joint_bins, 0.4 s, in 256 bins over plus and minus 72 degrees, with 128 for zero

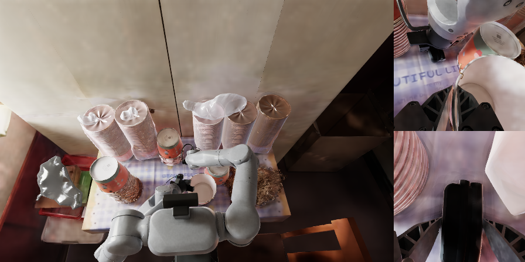R joints -10 -72 -35 -82 143 6 -45, 457 -44 17, 34 1 -94, 7 -100 1, 53. L joints 105 -61 -52 -134 -58 46 41, 283 -18 137, 53 -47 -70, -37 -88 30, 6. Camera -92 -45 1283, 53 -2 -85, -6 -100 -1

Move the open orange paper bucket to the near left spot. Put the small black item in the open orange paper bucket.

140 136 131 109 131 129 119 35 142 171 93 128 111 114 89 5
